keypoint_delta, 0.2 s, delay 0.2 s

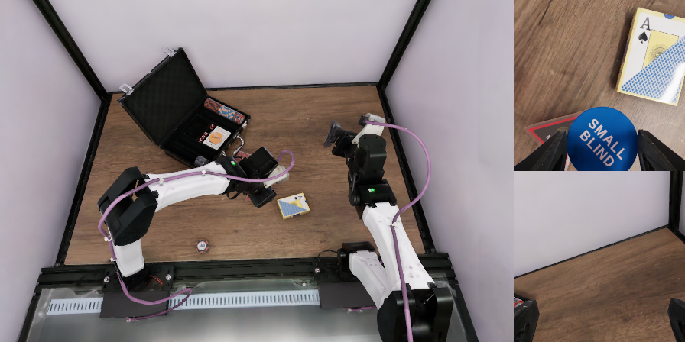R 247 663 502, 3 25 97, 95 29 -10, 89. L 18 841 394, 37 91 20, 51 -2 -86, 48. Camera 923, -1 87 49, 100 1 0

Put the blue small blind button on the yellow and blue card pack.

R500500500 L542497482515487491552486482
